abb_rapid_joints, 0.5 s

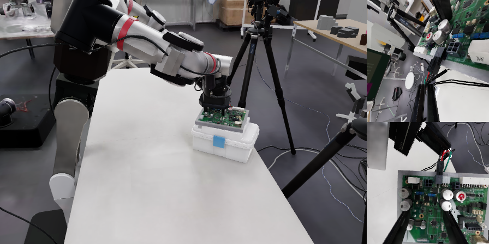R joints -78 -41 74 -80 107 -53 84, 418 -38 168, 14 28 -95, 90 -44 0, 61. L joints -63 39 -75 -56 13 -17 95, 505 76 149, 55 -68 -49, -71 -8 -70, 3. Camera 124 -1061 749, 14 85 -51, 99 -16 0
T_ROB_R: MoveAbsJ [-78.3,-41.2,74.2,-79.6,107.2,-53.5,84.2], vmax, fine, tool0;
T_ROB_R: g_MoveTo 60.9;
T_ROB_L: MoveAbsJ [-62.6,39.4,-75.5,-55.6,12.9,-17.1,94.7], vmax, fine, tool0;
T_ROB_L: g_MoveTo 3.0;

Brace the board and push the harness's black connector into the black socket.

T_ROB_R: MoveAbsJ [-78.1,-41.1,74.4,-79.4,107.2,-53.5,84.1], vmax, fine, tool0;
T_ROB_R: g_MoveTo 60.4;
T_ROB_L: MoveAbsJ [-62.4,39.5,-75.4,-56.8,12.9,-16.1,95.0], vmax, fine, tool0;
T_ROB_L: g_MoveTo 0.0;
